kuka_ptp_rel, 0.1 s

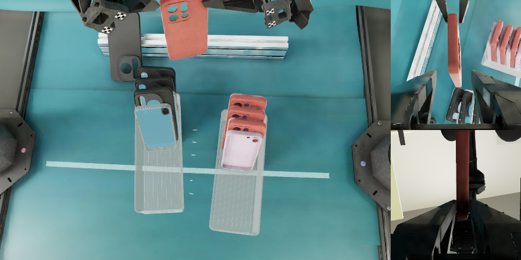R joints -46 -3 13 80 61 90, 184 -36 343, -28 93 -25, -96 -26 8, 12. L joints 25 -10 -7 -9 63 10, 160 55 384, 17 -68 -71, -97 -26 2, 33. Camera -158 -31 790, 28 3 -96, 4 -100 -2

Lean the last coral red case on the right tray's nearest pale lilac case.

R: PTP_REL {A1 -0.01, A2 0.04, A3 -0.04, A4 0.00, A5 -0.06, A6 0.02}
R: GRIP(0.0)
L: PTP_REL {A1 0.14, A2 0.24, A3 0.60, A4 -0.36, A5 -0.74, A6 -0.17}
L: GRIP(33.6)
